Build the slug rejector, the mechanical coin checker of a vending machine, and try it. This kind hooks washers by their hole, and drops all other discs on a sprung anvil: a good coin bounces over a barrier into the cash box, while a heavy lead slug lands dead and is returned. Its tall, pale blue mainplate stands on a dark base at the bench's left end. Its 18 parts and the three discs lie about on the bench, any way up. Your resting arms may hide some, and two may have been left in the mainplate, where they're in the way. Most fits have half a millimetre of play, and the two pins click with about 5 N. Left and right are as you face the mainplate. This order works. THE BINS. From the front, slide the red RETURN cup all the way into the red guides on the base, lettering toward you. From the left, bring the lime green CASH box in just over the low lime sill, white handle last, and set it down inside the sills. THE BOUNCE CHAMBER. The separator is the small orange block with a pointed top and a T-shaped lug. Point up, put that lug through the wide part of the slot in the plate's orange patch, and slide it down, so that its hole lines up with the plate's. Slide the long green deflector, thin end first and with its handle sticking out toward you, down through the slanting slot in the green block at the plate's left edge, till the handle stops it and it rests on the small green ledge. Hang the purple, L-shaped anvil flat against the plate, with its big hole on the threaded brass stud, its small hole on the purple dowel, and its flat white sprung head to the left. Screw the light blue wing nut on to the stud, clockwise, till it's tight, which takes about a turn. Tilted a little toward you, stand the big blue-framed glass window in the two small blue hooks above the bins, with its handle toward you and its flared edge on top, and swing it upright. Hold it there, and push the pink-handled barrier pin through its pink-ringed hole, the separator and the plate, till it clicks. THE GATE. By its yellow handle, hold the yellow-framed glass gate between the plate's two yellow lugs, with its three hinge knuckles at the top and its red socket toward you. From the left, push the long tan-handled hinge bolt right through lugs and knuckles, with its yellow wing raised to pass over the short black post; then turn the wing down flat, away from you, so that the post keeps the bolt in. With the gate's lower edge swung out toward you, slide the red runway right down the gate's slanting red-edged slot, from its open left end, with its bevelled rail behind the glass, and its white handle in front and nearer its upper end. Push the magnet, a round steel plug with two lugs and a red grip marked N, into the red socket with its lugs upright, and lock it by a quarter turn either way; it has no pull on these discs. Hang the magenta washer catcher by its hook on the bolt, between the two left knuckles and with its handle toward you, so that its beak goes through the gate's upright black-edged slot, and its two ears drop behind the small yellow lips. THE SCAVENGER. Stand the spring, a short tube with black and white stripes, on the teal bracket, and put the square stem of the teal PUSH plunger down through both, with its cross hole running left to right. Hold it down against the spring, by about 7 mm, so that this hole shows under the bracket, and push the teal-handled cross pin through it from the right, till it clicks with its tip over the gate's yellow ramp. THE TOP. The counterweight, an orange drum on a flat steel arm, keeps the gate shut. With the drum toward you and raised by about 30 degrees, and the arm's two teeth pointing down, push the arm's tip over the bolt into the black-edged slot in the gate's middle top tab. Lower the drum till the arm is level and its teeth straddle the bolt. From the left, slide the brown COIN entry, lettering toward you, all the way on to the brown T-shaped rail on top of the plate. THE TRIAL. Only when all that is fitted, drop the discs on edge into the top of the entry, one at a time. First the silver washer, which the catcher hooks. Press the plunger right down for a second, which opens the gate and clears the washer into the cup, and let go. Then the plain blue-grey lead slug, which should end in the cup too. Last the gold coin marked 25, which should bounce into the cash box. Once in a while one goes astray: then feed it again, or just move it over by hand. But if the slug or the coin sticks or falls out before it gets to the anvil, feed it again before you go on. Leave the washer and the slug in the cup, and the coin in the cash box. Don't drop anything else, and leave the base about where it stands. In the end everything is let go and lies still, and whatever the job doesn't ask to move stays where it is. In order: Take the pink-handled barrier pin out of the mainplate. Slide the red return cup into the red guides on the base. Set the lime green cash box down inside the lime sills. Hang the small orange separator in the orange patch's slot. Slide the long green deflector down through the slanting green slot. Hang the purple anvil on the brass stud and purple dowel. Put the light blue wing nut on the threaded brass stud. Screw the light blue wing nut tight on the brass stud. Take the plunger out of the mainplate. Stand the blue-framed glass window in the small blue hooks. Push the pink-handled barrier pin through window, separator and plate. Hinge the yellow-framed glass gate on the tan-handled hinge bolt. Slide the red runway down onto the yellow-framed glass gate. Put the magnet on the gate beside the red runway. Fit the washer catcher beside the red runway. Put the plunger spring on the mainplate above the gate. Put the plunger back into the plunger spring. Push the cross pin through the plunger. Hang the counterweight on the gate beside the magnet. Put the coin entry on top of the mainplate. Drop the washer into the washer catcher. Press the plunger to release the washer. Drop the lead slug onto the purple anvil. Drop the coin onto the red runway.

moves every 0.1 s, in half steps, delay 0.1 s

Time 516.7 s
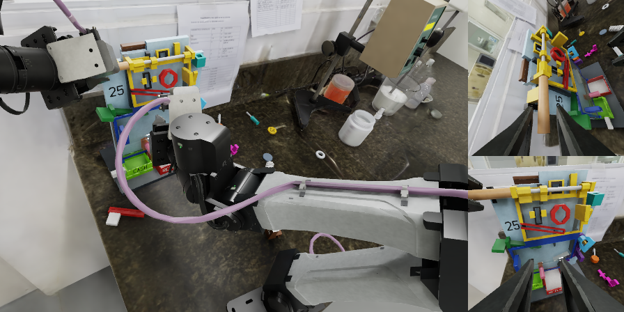C548 R484592344461520590592504539031 L457574352544540580542569442028

R504528478488534501505
R499532473489534504505
R487532465489528504500
R483540461489526504500
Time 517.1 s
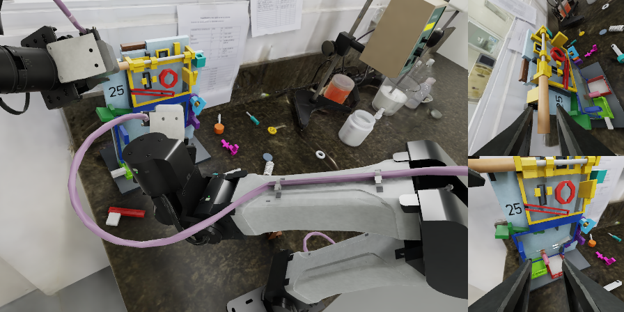C548 R480598337470527591595504530036 L457574352544540580542569442028

R487544463488528501500
R488538468490524502500
R489544466491524500506
R494550466491524500506
